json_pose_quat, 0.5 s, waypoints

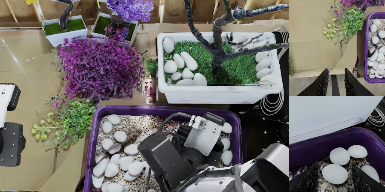R 329 -127 19, 77 -41 -49, -46 -89 2, 53. L 251 234 169, 36 -12 -93, -8 -99 10, 26. Camera 36 6 762, 46 0 -89, 0 -100 0
{"right": {"position": [0.329, -0.127, 0.019], "rotation": [0.126, 0.841, -0.199, 0.487], "gripper": 0.053}, "left": {"position": [0.251, 0.234, 0.169], "rotation": [0.056, 0.981, -0.031, 0.183], "gripper": 0.026}}

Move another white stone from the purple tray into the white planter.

{"right": {"position": [0.329, -0.127, 0.017], "rotation": [0.124, 0.846, -0.197, 0.479], "gripper": 0.013}, "left": {"rotation": [0.057, 0.981, -0.031, 0.183]}}
